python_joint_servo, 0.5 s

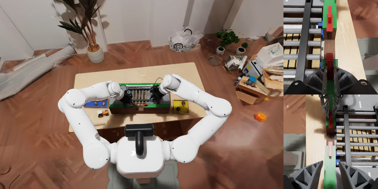R joints 10 -36 -16 -101 51 34 52, 415 -88 211, 2 50 -86, 100 -4 0, 28. L joints -26 -60 56 -93 -74 6 -38, 422 61 142, -3 -50 -87, -100 5 1, 6. Camera -173 -20 1273, 52 0 -86, -4 -100 -2
right.servo_j([0.174, -0.635, -0.287, -1.756, 0.882, 0.591, 0.912])
right.gripper.move(0.028)
left.servo_j([-0.459, -1.039, 0.972, -1.615, -1.300, 0.096, -0.658])
left.gripper.move(0.006)

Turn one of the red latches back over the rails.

left.servo_j([-0.484, -0.988, 0.966, -1.720, -1.409, 0.209, -0.496])
left.gripper.move(0.000)
